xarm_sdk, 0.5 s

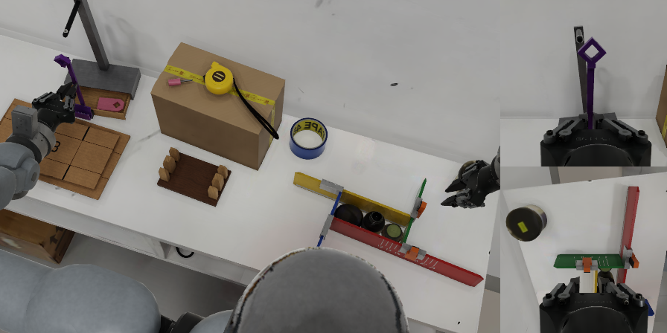R 522 -193 166, 3 33 -94, -100 7 0, 29. L 501 650 175, 91 14 -38, 12 -99 -9, 10. Camera -80 18 1300, 42 15 -90, 34 -94 0
right.set_servo_cartesian([521.7, -192.7, 165.6, -179.8, 19.3, -93.8])
right.set_gripper_position(246)
left.set_servo_cartesian([500.7, 649.8, 175.2, -167.3, -66.8, -4.9])
left.set_gripper_position(81)

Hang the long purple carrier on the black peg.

right.set_servo_cartesian([521.8, -192.8, 165.8, -179.8, 19.2, -93.8])
right.set_gripper_position(251)
left.set_servo_cartesian([508.3, 659.4, 175.8, -179.7, -65.9, 9.0])
left.set_gripper_position(22)
